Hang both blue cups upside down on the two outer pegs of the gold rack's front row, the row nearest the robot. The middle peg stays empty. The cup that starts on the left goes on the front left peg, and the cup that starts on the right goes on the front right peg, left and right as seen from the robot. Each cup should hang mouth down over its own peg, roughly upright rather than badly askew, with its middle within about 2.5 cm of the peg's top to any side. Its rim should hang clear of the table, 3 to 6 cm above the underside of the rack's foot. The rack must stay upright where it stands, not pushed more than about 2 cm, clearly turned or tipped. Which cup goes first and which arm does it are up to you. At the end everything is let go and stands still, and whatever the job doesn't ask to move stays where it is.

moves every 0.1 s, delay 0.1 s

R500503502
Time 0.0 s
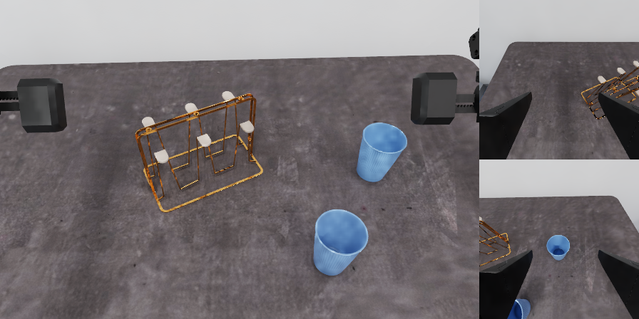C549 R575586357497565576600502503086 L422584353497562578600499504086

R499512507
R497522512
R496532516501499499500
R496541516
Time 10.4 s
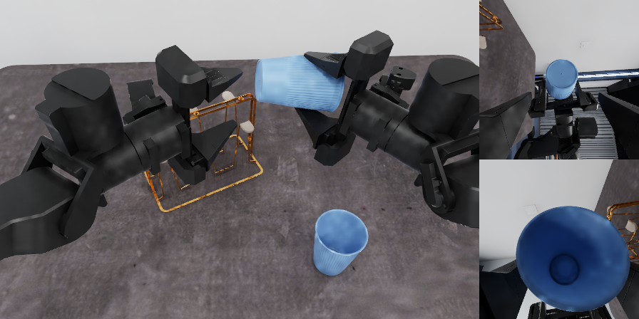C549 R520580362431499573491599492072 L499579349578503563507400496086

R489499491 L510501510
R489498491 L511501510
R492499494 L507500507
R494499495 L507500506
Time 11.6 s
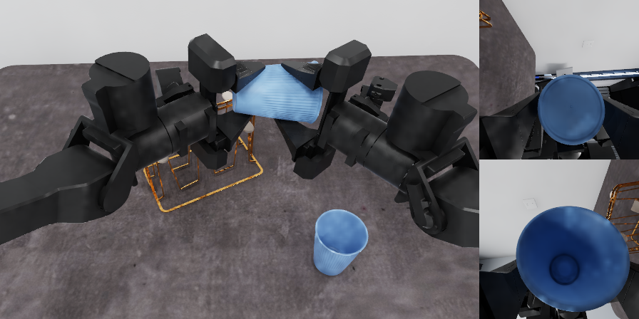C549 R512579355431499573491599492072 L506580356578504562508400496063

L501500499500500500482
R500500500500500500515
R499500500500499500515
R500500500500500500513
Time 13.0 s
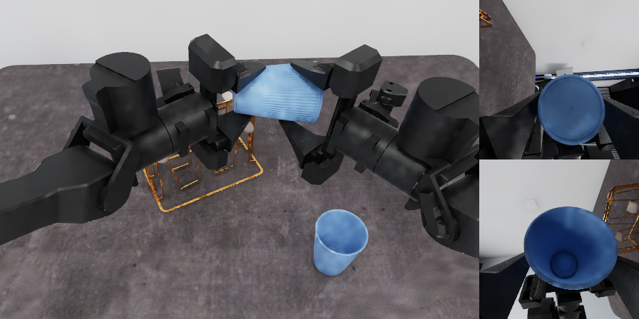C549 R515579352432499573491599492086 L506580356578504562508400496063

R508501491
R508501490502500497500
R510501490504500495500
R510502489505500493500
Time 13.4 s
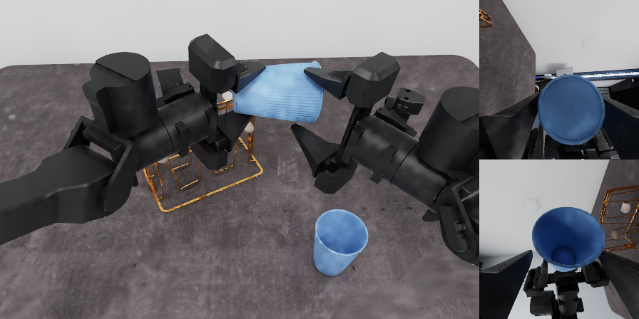C549 R519579349432500573493600494086 L506580356578504562508400496063

R508503491504501494500
R507503491507501491500 L500500501501499502490
R507505492510501487500 L500502503501498505490
R506505493511501486500 L502503505502497511490
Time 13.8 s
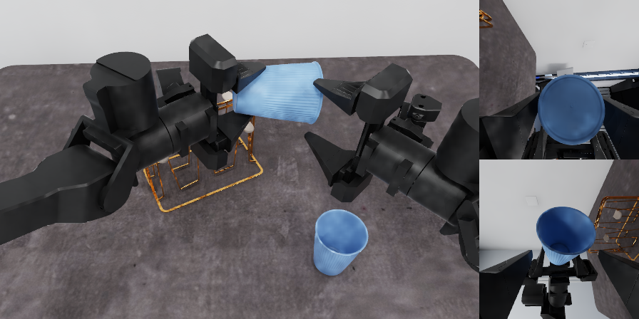C549 R522580345432501573504600502086 L506580356578505563510401496063

R505504494510501488500 L503505507504496516490
R503504495508500489500 L503507508504496519490
R503503496508500489500 L503507509504496519490
R503504497508500489500 L503507509503497519490
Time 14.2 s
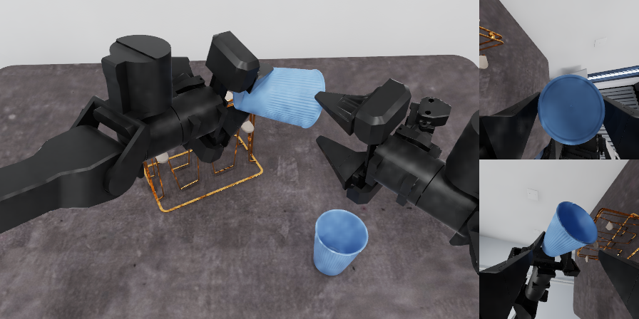C549 R524582342432503574521597515086 L507582358572519567532405492063

R503504497508501489500 L503506508504498519490
R503504497508501489500 L503506508503499519490
R503503497508500490500 L503506508503499519490
R503504497508500490500 L502506508503499519490
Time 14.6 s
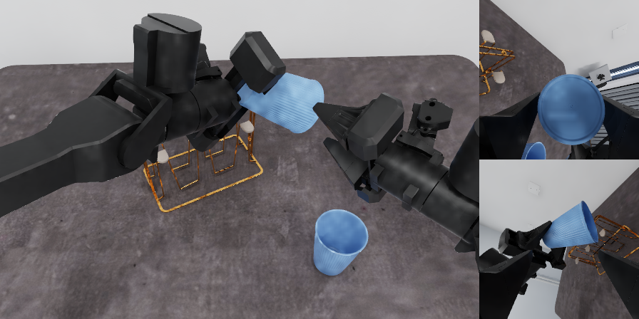C549 R525584341433505574535590526086 L508584362564534569555418489063

R502504497507500489500 L502507507503500520490
R502503497507500490500 L502506507503501518490
R501503497506500491500 L502505506502501516490
R502503497506500492500 L501504506502501514490
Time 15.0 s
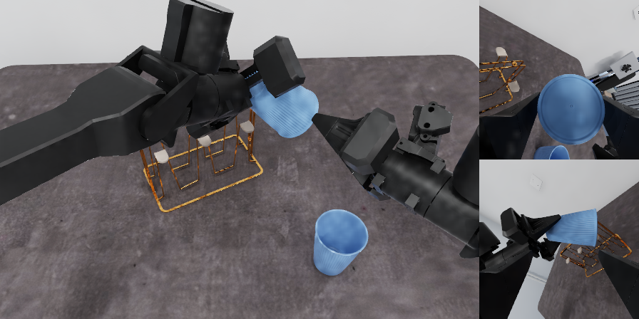C549 R526585340433507574548580536086 L509587365553547570576437485063

R502503498505500492500 L501505505502501514490
R502502498505500493500 L501504504502502513490
R502502498506500493500 L501504504501502513490
R501503498506500492500 L501505504501502514490
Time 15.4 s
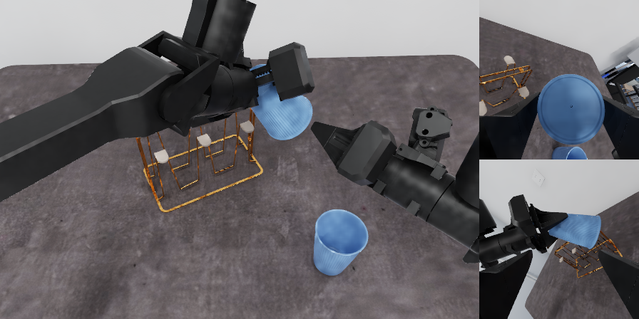C549 R527586339434508575555573541086 L509588366547554570585451482063

R501502498506499492500 L501505505501502515490
R502502498506499492500 L501505505501503514490
R502503498505500492500 L500504505501503513490
R501502498503500495500 L500503503501502509490
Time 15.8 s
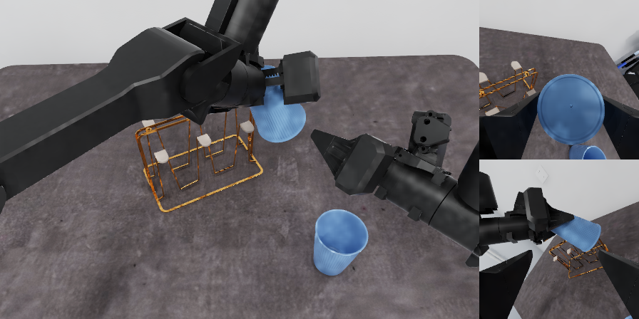C549 R527587338434510575563562547086 L509590368537562569592470477063

R501501498503500496500 L500502502501502509490
R502502499504500495500 L500503502501502510490
R501502499504500494500 L501503502500502509490
R501502498504500494500 L500504503500502510490
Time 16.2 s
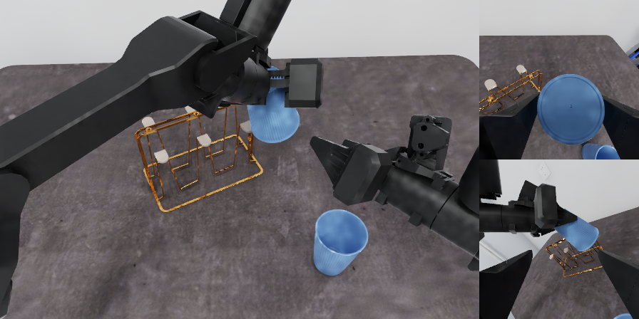C549 R528588338434510575566556550086 L509591369532565569595481474063

R502501498505499494500 L500504503500503511490
R502501498504499494500 L499503503501503510490
R502502498504500494500 L499503503501503510490
R501502498504500494500 L499505503500503511490
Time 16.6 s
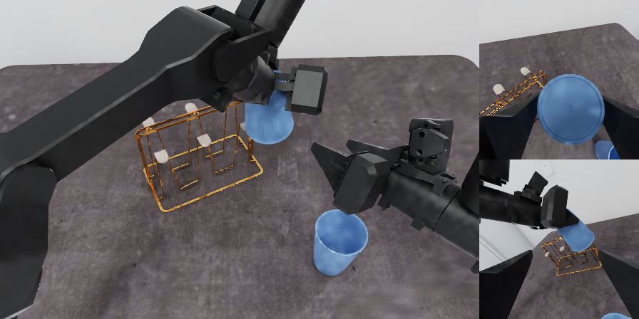C549 R528589337435512575570548553086 L509592370526569568595494470063

R501501498504500495500 L499504502500503510490
R502502498504500495500 L499504502500503510490
R502502498504500495500 L500504502500503511490
R501501499502499496500 L500504501499502508490
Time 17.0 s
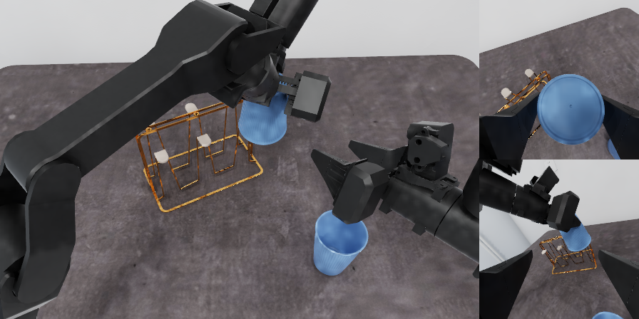C549 R529589336435512575573540556086 L509594371519572567594507466063

L499502500500501503490
hold
hold
hold
